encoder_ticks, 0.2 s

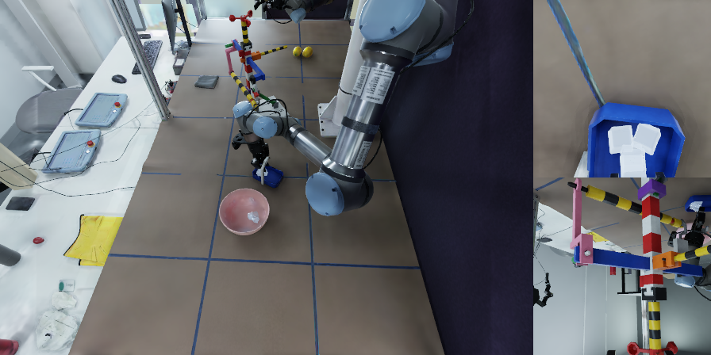R joints 51 -85 121 -9 107 -149, 446 -220 479, 47 86 -22, -88 48 1, 44. L joints -42 -109 -100 -79 -125 -27, 409 378 56, -27 17 -95, -35 -93 -7, 33. Camera 360 1117 1016, 3 -58 -82, -100 -4 -2
2630,1075,3428,1950,3267,348,44,1566,810,909,1151,623,1738,33

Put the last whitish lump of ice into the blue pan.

2630,1075,3428,1950,3267,348,45,1530,806,859,1232,616,1716,33
